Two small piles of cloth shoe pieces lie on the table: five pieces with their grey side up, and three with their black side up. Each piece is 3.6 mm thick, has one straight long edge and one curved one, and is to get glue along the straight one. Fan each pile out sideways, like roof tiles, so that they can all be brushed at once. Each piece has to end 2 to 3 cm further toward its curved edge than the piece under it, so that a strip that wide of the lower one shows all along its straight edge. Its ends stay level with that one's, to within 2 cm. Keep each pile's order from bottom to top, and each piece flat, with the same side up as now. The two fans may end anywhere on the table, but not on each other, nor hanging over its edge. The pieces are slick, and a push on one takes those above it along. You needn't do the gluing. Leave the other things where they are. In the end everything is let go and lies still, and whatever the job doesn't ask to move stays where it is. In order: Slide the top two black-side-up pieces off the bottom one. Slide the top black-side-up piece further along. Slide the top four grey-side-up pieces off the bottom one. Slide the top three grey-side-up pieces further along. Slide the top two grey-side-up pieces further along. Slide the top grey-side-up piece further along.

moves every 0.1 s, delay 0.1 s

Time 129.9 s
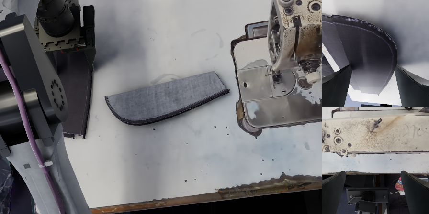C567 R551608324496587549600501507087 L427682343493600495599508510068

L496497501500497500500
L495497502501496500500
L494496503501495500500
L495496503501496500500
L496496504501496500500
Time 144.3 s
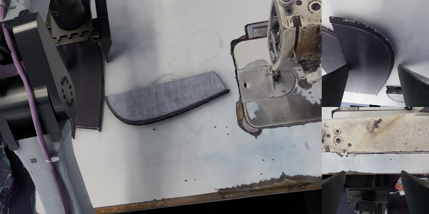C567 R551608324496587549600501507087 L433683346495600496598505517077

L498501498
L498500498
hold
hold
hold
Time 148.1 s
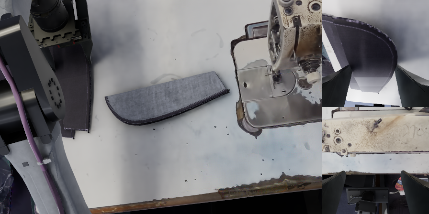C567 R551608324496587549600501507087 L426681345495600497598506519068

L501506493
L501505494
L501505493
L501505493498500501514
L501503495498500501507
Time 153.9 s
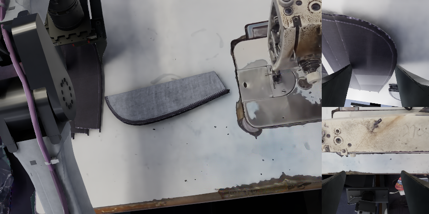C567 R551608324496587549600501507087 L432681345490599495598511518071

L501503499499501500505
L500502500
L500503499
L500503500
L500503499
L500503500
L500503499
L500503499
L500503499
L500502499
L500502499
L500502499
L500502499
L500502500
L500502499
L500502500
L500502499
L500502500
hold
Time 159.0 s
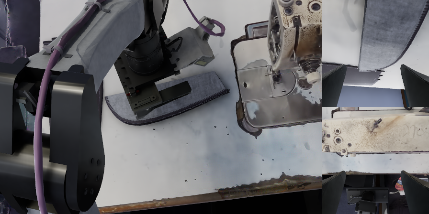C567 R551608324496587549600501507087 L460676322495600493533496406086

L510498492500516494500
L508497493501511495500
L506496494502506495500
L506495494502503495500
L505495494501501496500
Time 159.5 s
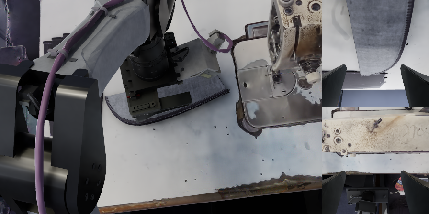C567 R551608324496587549600501507087 L462677322496600493520494402086

L505495494501500496500
L504496495501500496500
L503498496
L502500498
hold
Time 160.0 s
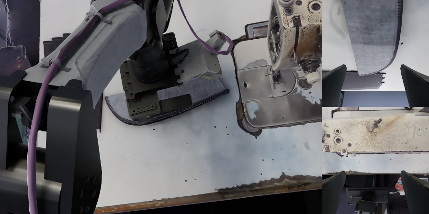C567 R551608324496587549600501507087 L463675320500600494519494402086

hold
hold
hold
L502507500
L505512500
L506515499
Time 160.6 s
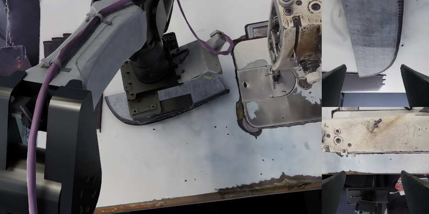C567 R551608324496587549600501507087 L464676321500600496519496402086

L505512498
L503513497497499501500
L503515497497499501500
L504517497497498502500
L504518496496498502500
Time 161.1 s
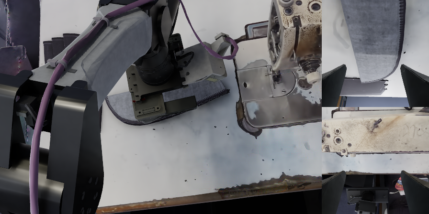C567 R551608324496587549600501507087 L466679321501600498517498402086

L502516495495498502500
L501515495495498502500
L502516497496498502500
L501514497497498501500
L500513495496498502500
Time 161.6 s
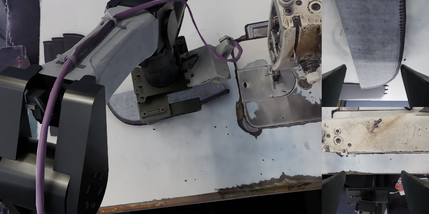C567 R551608324496587549600501507087 L467681322501600497517497402086

L499511495496498502500
L499509496496498502500
L499510496496498502500
L499509496496498501500
L500507497497498501500
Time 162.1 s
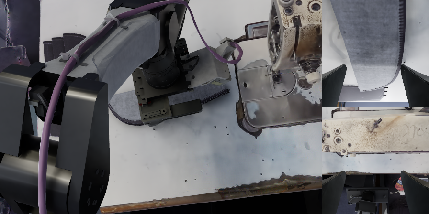C567 R551608324496587549600501507087 L467683321500600495518495402086

L500503499
L500503499
L500502499
L500502499
L503499500502500501500
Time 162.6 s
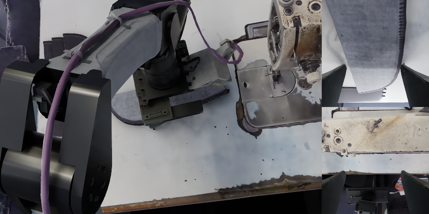C567 R551608324496587549600501507087 L467683321499600495519495402086

L507495501505500501500
L509495501505500501500
L509495501505500501500
L506494501504501500500
L503494501503501500500
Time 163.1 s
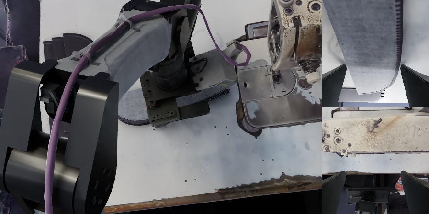C567 R551608324496587549600501507087 L470683321497600498520498402086

L501494501
L500494501503501499500
L500494501503501499500
L500494501
L500494501
L500494501
L500494502
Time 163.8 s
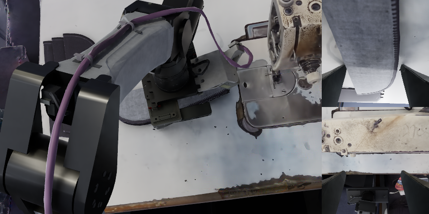C567 R551608324496587549600501507087 L470683320498600498520499402086

L501495503
L501497502
L500499502
hold
hold
L500499501500500500476
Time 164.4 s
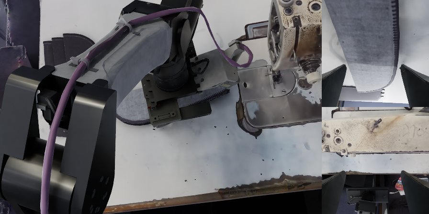C567 R551608324496587549600501507087 L470682321498600500519500402086

L500499501500500500476
L500499501500500500486
L500499501500500500495
L500499501500500500495
L500499501500500500495
L501497499500500500505
L501496497
L502495494502499500500
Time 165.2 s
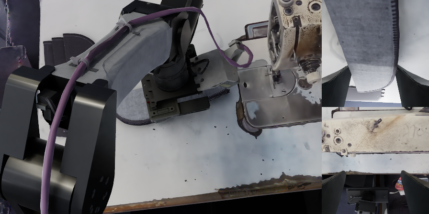C567 R551608324496587549600501507087 L470682321498600500519501402068

L503496491503499501500
L503498487
L501501489
L499503490502497502500
L499503490503497502500
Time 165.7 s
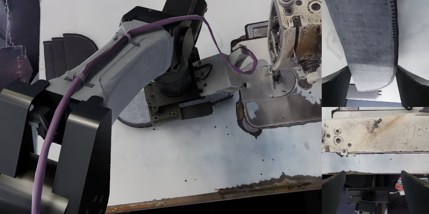C567 R551608324496587549600501507087 L471680318499600503518503402068

L499503489503497503500
L498502491502497503500
L497503492502497503500
L497503494501497503500
L497502495500497503500
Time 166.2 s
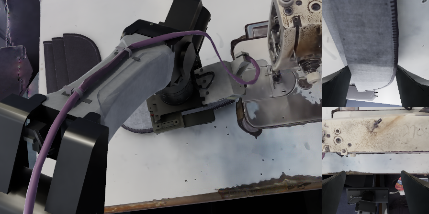C567 R551608324496587549600501507087 L472680316499600507518507402068

L497502497500497502500
L496502497500497502500
L497502497500498502514
L497502497500498502500
L497502497500498502496
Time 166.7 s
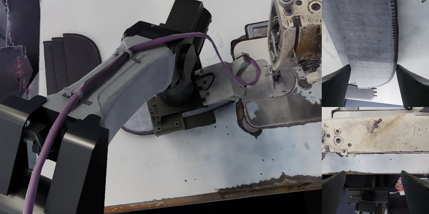C567 R551608324496587549600501507087 L472681315498600507519507402081

L498502498500499501490
L499501499500499501495
hold
hold
hold
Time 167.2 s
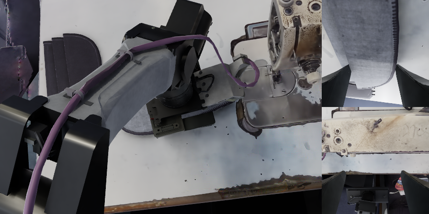C567 R551608324496587549600501507087 L471681315497600507521507402070

hold
hold
hold
hold
hold
L500501500
hold
hold
hold
hold
L500502500
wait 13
L500501500500500500506
L500501500500500500506
hold
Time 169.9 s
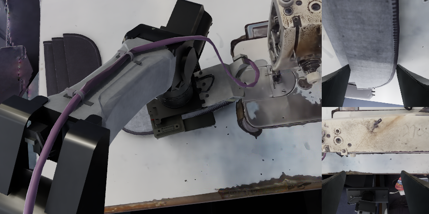C567 R551608324496587549600501507087 L471681315497600507521508402075

hold
hold
hold
L500500500500500500486
L500500500500500500486
L500500500500500500492
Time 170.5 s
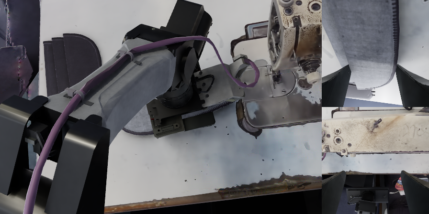C567 R551608324496587549600501507087 L471681315497600507521508402067

L500500500500500500495
L500500500500500500495
L500500500500500500495
L500498497500500500505
L501496495
L501496491
L501496489501500500500
L502496487
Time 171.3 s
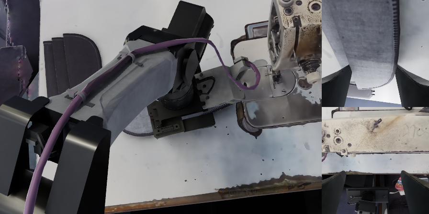C567 R551608324496587549600501507087 L471681313495600507519508402067

L503496489502499499500
L503496492503499499500
L503496492503499499500
L502496491503499499500
L502496492502499498500
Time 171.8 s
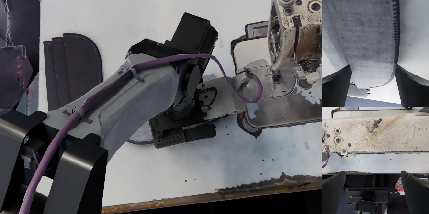C567 R551608324496587549600501507087 L471682310494599509518510402067

L502495495
L502495498
L502495498
L502495499
L502495499
L503495500
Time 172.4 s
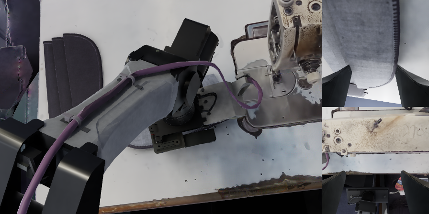C567 R551608324496587549600501507087 L471682309494599509519510402067

L503496500501499499514
L502497500
hold
L500499500500500500490
L500499501501500500490
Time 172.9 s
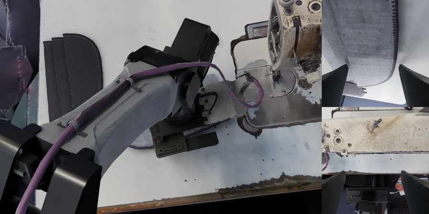C567 R551608324496587549600501507087 L471681308495599510520511403076

L500499501501500500494
hold
hold
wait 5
L500501500500500500506
L500502500500500500506
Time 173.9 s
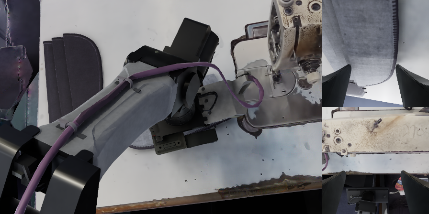C567 R551608324496587549600501507087 L471680309496599511520511403073

L500502500
hold
L500501500500500500486
L500501500500500500486
L500501500500500500492
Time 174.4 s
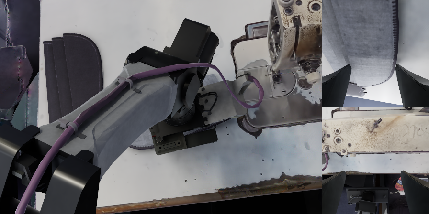C567 R551608324496587549600501507087 L471681309496599511520511403067

L500501500500500500495
L500501500500500500495
L500501500499500500495
L499499501499501500505
L499496502
L499496505
L498496508
L499497509500502500500
L500498509
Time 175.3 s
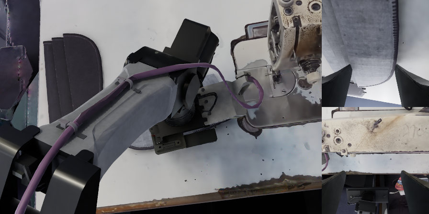C567 R551608324496587549600501507087 L471681308496599510520511403067

L500498509
L500498509
L500498509
L500498509
L500498507500501500514
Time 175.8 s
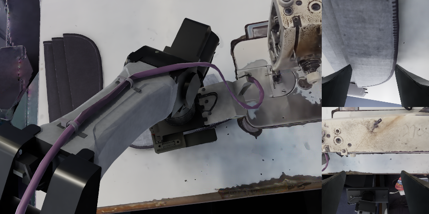C567 R551608324496587549600501507087 L471681309496599511518511402067

L500499505500500500512
L500500502500500500507
hold
hold
hold
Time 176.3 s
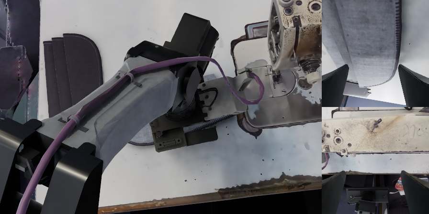C567 R551608324496587549600501507087 L472680311496599511518511402079

L501501499498500499500
L502502500496500499500
L502502500497500499500
L502501501
hold
hold
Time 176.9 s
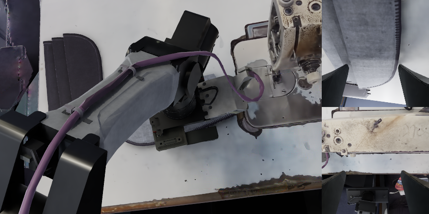C567 R551608324496587549600501507087 L472681311496600508518508402079

hold
hold
L500501499
L500503499
L500503499
L500502499
L500502499
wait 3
L499502499
L499502498
L499502498
L499502498
L499502498
L499501498
L499501498
L499501498
L499501498
L499501498
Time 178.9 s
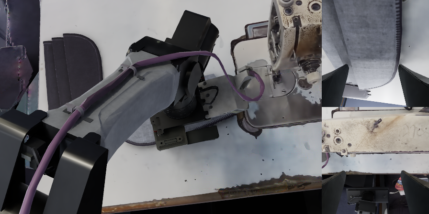C567 R551608324496587549600501507087 L472681311496600508518508402079

hold
hold
hold
hold
L500499500501500500483
L500499500501500500483
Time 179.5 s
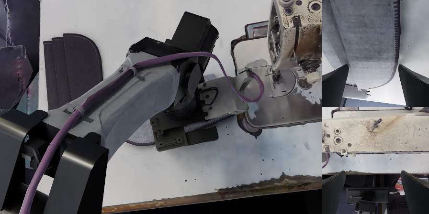C567 R551608324496587549600501507087 L472682310496600507518508402071

L500499501501500500491
L500499501501500500495
L500499501501500500495
L500499501501500500495
L500498499501500500505
L501498497
L501498494
L501499492
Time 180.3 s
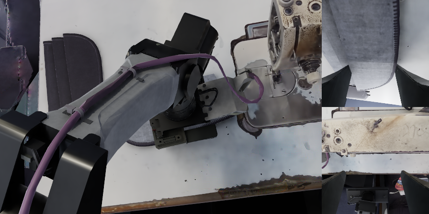C567 R551608324496587549600501507087 L471682310496600508518508402068

L501499494
L501498496
L502498497
L502498498
L502498498500499500514
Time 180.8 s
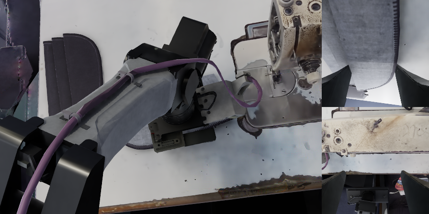C567 R551608324496587549600501507087 L471682309496600508518508402069

L502498498500499500509
L502498498500499500505
L502497499
L501498500
L500498500
